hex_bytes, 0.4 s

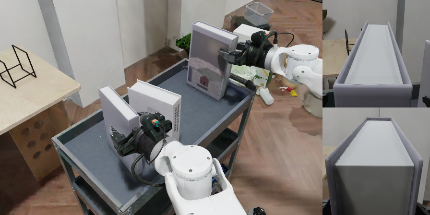R 224 460 822, -72 17 67, 68 0 73, 58. L -89 487 482, -58 18 79, 80 0 59, 77. Camera 678, 0 67 74, 100 0 0

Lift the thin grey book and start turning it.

7647E643C8497FF7F33DE80280288F8077FF7FCABB
